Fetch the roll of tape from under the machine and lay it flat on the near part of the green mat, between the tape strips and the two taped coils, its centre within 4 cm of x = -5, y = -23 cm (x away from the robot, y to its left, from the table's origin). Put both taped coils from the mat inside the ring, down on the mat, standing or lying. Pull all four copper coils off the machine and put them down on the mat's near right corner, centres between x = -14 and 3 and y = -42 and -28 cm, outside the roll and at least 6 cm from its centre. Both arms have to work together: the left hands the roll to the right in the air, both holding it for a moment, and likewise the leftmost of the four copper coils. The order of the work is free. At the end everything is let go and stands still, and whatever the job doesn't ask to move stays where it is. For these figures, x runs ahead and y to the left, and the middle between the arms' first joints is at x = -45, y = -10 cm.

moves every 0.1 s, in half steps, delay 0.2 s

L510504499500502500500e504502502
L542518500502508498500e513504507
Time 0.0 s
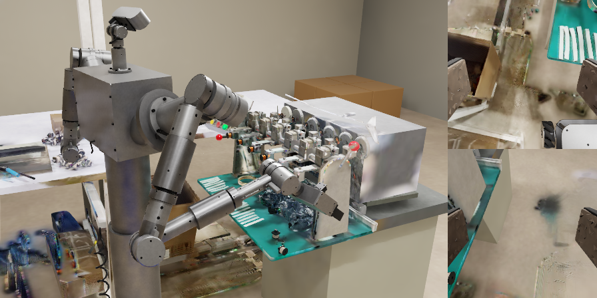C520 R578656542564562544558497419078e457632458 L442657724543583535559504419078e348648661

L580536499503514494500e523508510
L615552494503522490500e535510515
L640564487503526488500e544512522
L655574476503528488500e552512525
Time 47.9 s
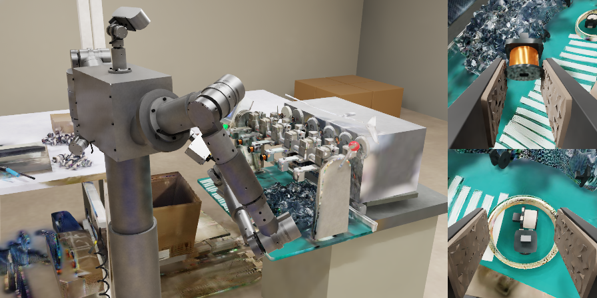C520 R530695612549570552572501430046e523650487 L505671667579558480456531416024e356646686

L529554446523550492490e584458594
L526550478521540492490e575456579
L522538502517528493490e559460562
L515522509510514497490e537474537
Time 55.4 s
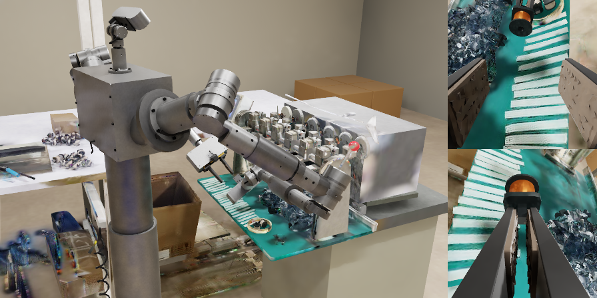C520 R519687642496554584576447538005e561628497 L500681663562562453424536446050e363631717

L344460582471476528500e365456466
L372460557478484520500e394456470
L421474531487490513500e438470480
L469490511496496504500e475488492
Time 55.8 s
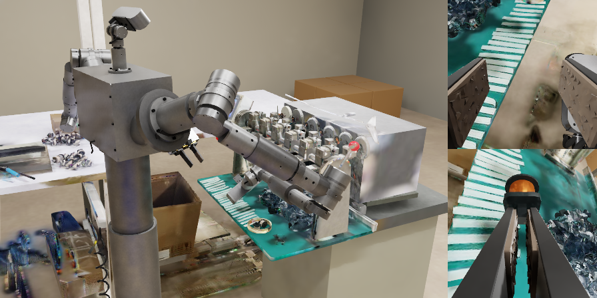C520 R519687642496554584576447538005e561628497 L469674683558564450432505427050e336624711

L494498503
hold
hold
hold
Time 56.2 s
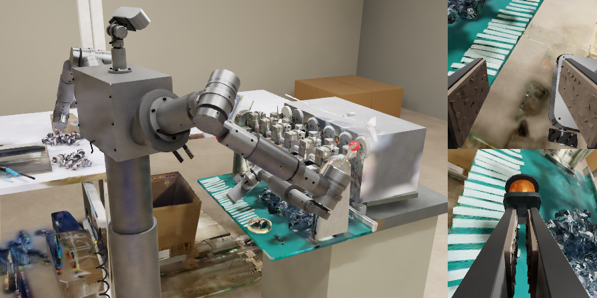C520 R519687642496554584576447538005e560628497 L462671686557564449434499425050e329621709

R505502494500504504496e495504491
R516508477499516514496e481516468
R534518457500532526496e463528438
R554526435499544534496e444534413
R572534410499554538496e427532393
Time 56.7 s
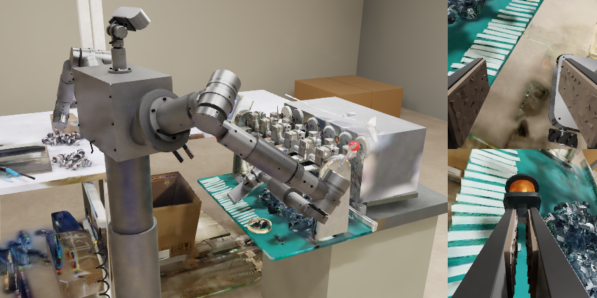C520 R522688639500554584583453531005e557630492 L462671686557564449434499425050e329621709

R587542387498564542496e414524382
R596546368499566538496e407514379
R598546354499566534496e404500383
R592542348497564528496e407490395
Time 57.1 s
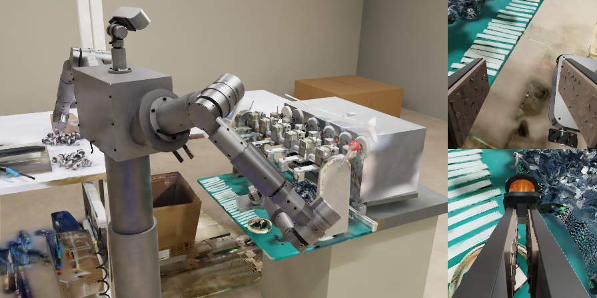C520 R538695620518557580598480492005e542636471 L462671686557564449434499425050e329621709

R579536359498554522496e419484414
R559526385499542514496e438482436
R535516427499524508496e461488462
R511506471500508502496e483494484
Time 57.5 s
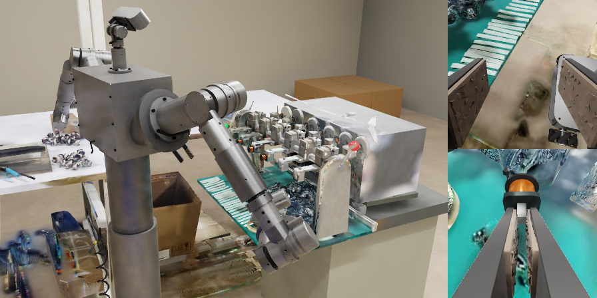C520 R557703590539563567587498451005e525635451 L462671686557564449434500425050e329621709

R500500496
hold
hold
hold
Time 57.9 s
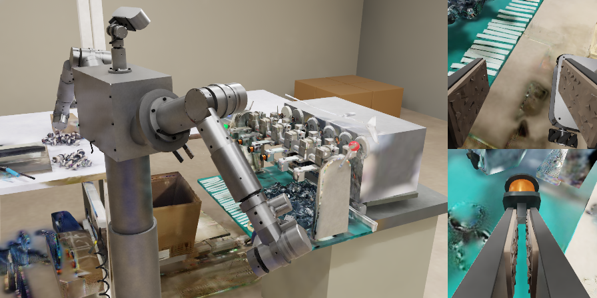C520 R560704584543564564583500444005e521633447 L462671686557564449434500425050e329621709

R500508500
R500516500
R500518500
R500516500
R500514500
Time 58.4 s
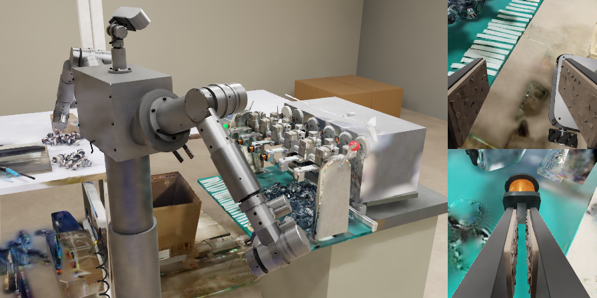C520 R560705584543564564583500445005e520633447 L462671686557564449434500425050e329621709

R500514500
R500508500500500500517
R500502500500500500517
R500500500500500500507
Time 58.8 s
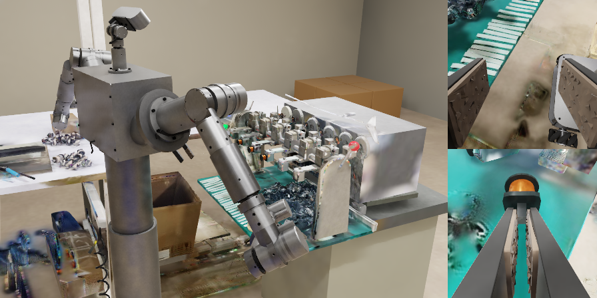C520 R560708584543564564583500445010e520634448 L462671686557564449434500425050e329621709

hold
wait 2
R500488500
R500476500
R500470500
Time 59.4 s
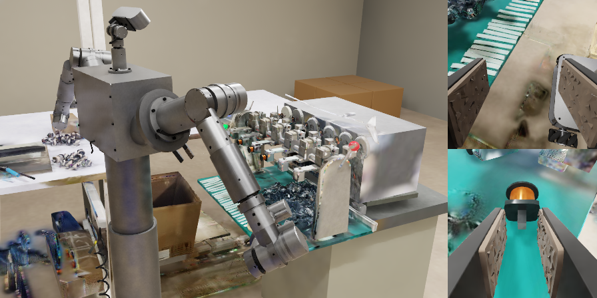C520 R559708584543564564583500445021e520634448 L462671686557564449434500425050e329621709

R500476500
R498476498500500500525
R496474498500500500525
R496472498498500500507
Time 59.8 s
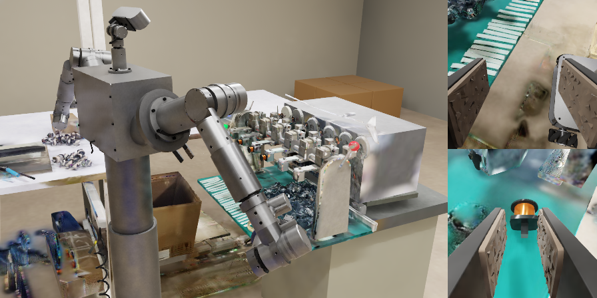C520 R559703584543564564583501444030e521633447 L462671686557564449434500425050e329621709

R496474498
R498486500
R500496500
hold
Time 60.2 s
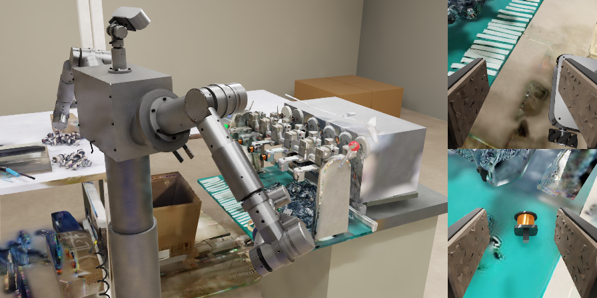C520 R558698584543564564583500444046e522632446 L462671686557564449434500425050e329621709

hold
R497496510504502502500e495506506
R488482539510508505500e486526527
R477462576515514509500e471550556
R466440607523520516500e456566584
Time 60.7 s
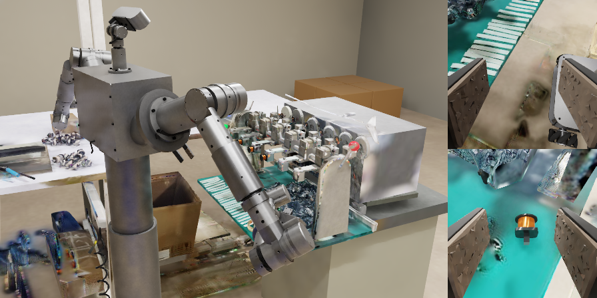C520 R558697585543564564582501443046e521633448 L462671686557564449434500425050e329621709

R459420625528524521500e442572607
R450406632532528525500e432568624
R442394631533530529500e423558638
R437388621531528533500e417544641
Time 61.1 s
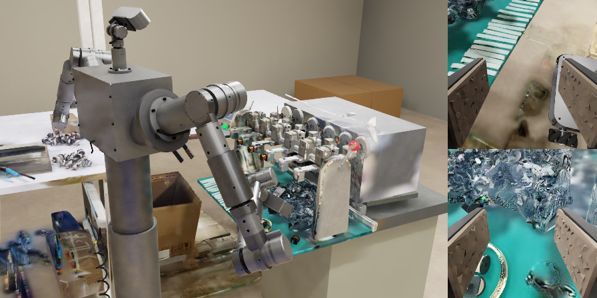C520 R551684607546558567570522432046e511645466 L462671686557564449434500425050e329621709

R434388604529526535500e413526635
R436396587527524533500e419512621
R444412567521520530500e429500600
R456434544514514523500e445494575
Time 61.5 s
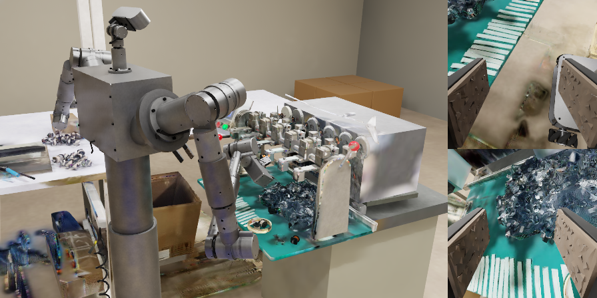C520 R539661630547554569546552428046e495654492 L462671686557564449434500425050e329621709

R472460526509508513500e466494543
R489484511504504504500e486498517
R500496502
hold
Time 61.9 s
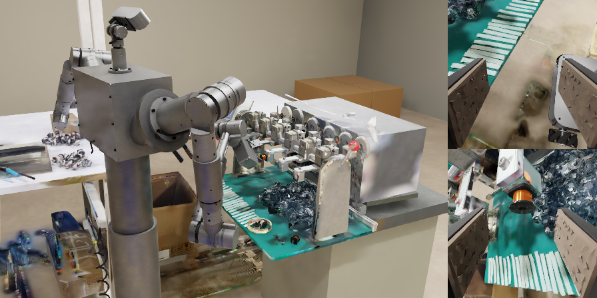C520 R531649639546554571532564430046e485653507 L462671686557564449434500425050e329621709

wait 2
R503506506
R509512513
R512514517
R512514517e526502506
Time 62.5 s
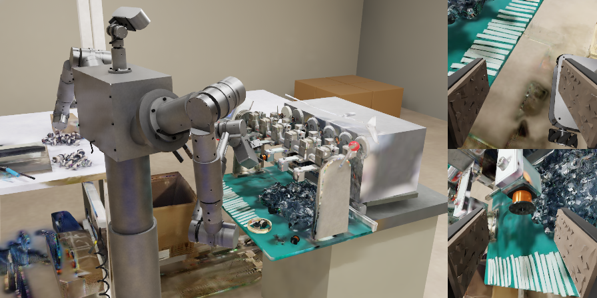C520 R531650639546554570531564430046e485653507 L462671686557564449434500425050e329621709

R510514517e528502507
R512514517
R510512517
R511512515
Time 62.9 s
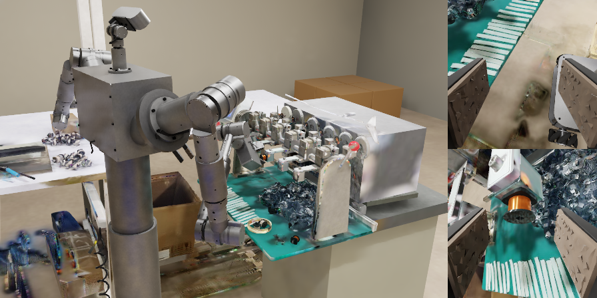C520 R534653643547554570531564430046e489653509 L462671686557564449434500425050e329621709

R507506511
R505504507
R503504506
R502502504502500502460e514500501
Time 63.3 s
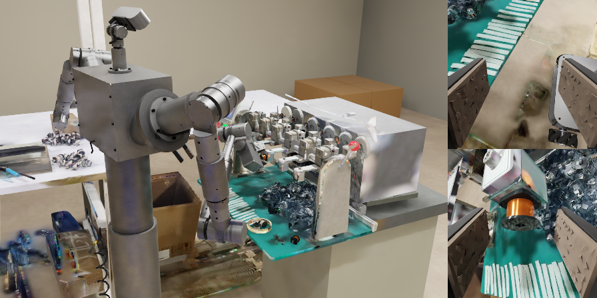C520 R536655646547554570531564430046e491653511 L462671686557564449434500425050e329621709

R502500502502500500460e514500499
R502500500500500500473
R500500500498500500477
R498500500500500500477
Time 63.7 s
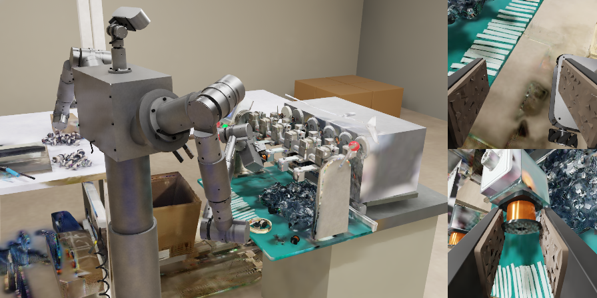C520 R536655646546554571530565430024e492653511 L462671686557564449434500425050e329621709

R500500500500500500477
R494500497
R486500495
R486500495
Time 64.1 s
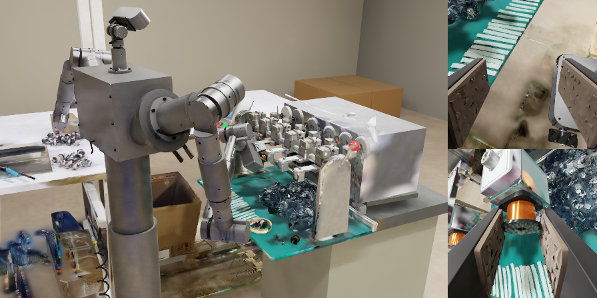C520 R536655646546554570530565430024e492653511 L462671686557564449434500425050e329621709

R488500495
R490500495
R490500495
R490500495
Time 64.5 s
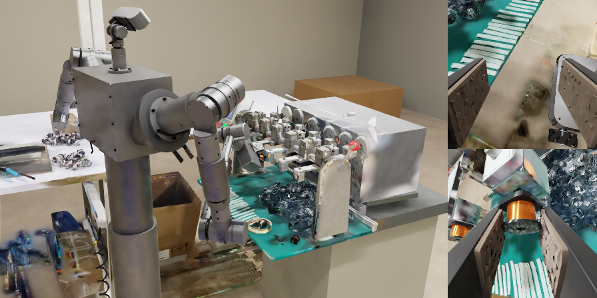C520 R534655646546554570531564430024e491653510 L462671686557564449434500425050e329621709

R492500495
R492502495e509502495
R494502497e511502495
R492492495
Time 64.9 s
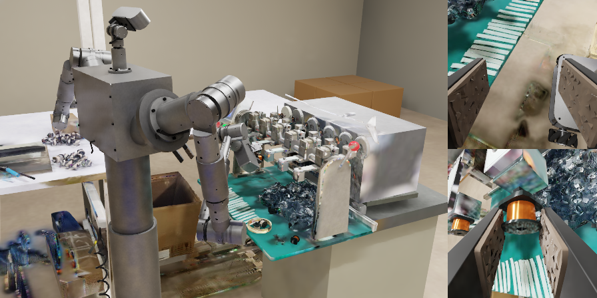C520 R532656645546554570531564430024e490653509 L462671686557564449434500425050e329621709

R486480495
R490484495
R496494498
hold
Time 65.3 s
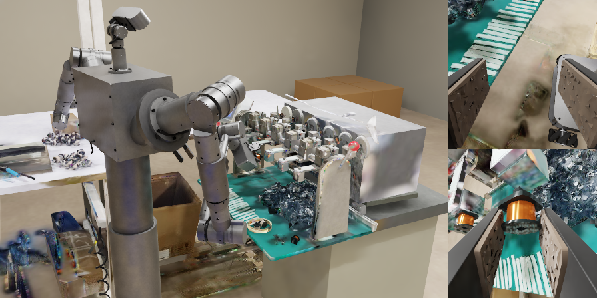C520 R530654644546554570531564430024e490653509 L462671686557564449434500425050e329621709

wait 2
R530572457479500488490e513504467
R597722340429498463490e538506395
R581682363442500473490e530502414
R590688309432498472490e532494396
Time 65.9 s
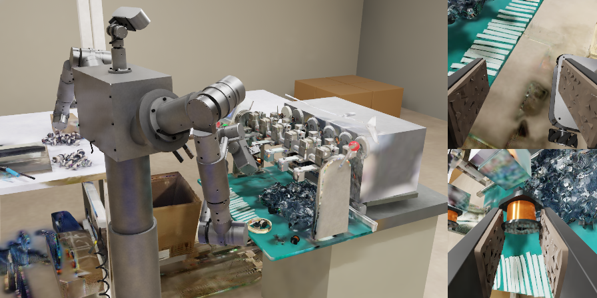C520 R534665636550559563536552423024e492654504 L462671686557564449434500425050e329621709

R585680293426494469490e530488392
R555608364455500484490e518490435
R510516475492498495490
hold
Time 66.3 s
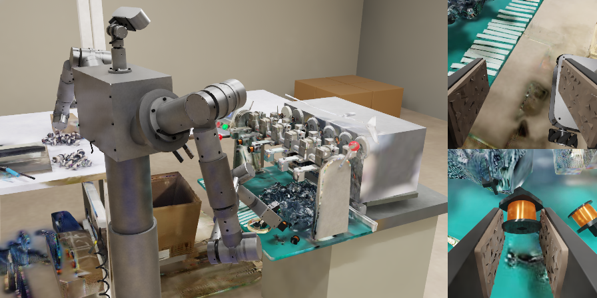C520 R552703598563571531543501410024e498653484 L462671686557564449434500425050e329621709

hold
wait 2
R500508500
R500514500
R500518500
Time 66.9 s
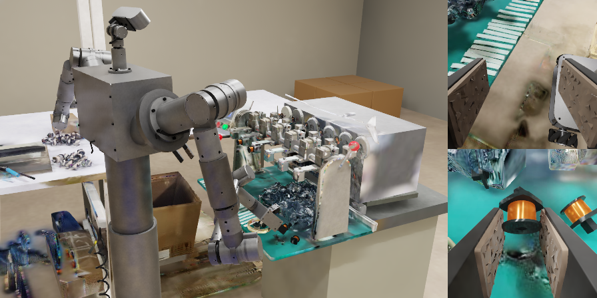C520 R552704597564571531544500410024e499653483 L462671686557564449434500425050e329621709

R500518500
R500516500
R500512500
R500506500500500500514
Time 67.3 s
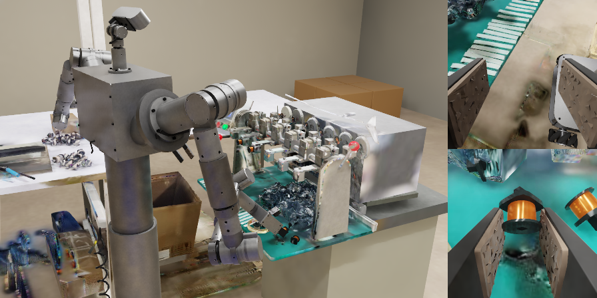C520 R552707597564570531544500410024e499653483 L462671686557564449434500425050e329621709

R500502500500500500510
hold
hold
hold
